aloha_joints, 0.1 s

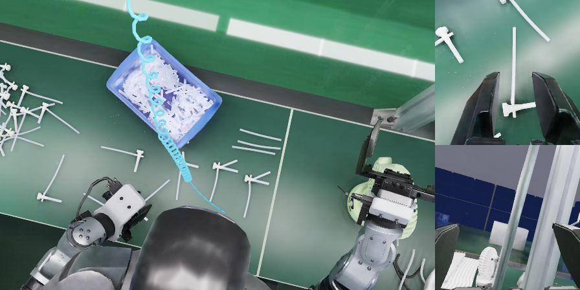R joints -16 -13 -31 -51 11 25 18, 292 -222 341, 89 7 46, -5 -97 25, 82. L joints 52 41 9 -57 -19 32 -17, 107 155 37, 55 -37 -75, -55 -84 1, 28. Camera 108 0 954, 16 5 -99, 27 -96 0
[0.905, 0.723, 0.165, -0.989, -0.340, 0.551, -0.301, 0.35, -0.272, -0.232, -0.539, -0.895, 0.195, 0.429, 0.306, 1.00]

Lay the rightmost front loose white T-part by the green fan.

[0.893, 0.707, 0.138, -0.951, -0.321, 0.517, -0.302, 0.35, -0.272, -0.232, -0.539, -0.895, 0.195, 0.429, 0.306, 1.00]
